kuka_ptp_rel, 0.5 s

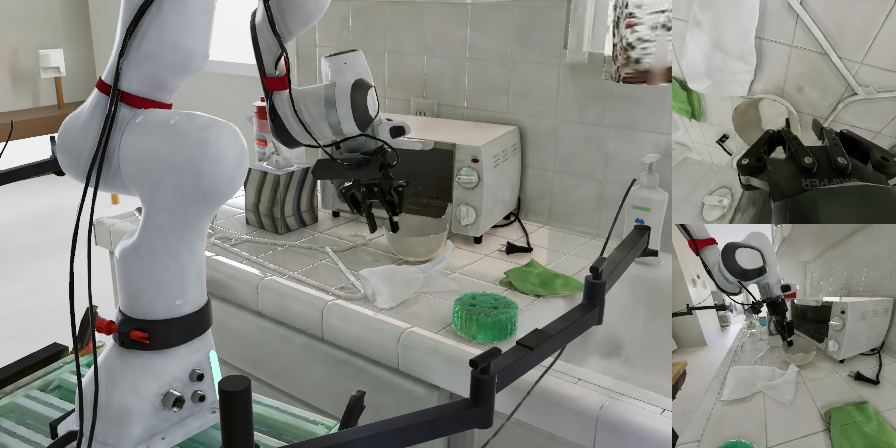R joints 4 18 -5 -131 -21 160 16, 582 -13 53, 20 -16 -97, -2 99 -16, 45. Camera -646 -658 529, 81 50 -32, 52 -85 -1

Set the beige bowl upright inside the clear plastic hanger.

PTP_REL {A1 0.59, A2 -0.01, A3 -0.59, A4 -0.01, A5 -0.54, A6 0.06, A7 0.89}
GRIP(1.6)
